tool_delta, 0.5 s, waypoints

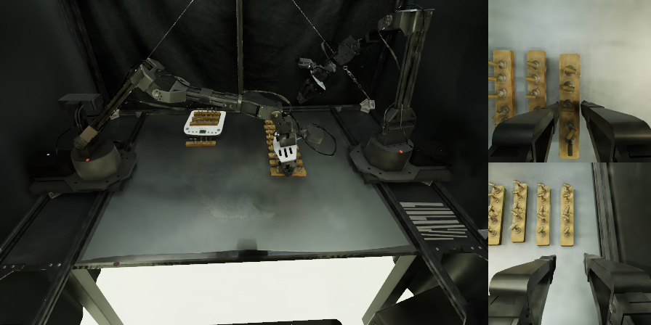R 236 499 1069, -64 77 0, 0 0 100, 27. L 134 550 654, 27 96 1, 2 0 -100, 22. Camera 588, 0 62 79, 100 1 0

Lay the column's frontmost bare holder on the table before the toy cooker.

R500500500500500498499 L511499481500504501478
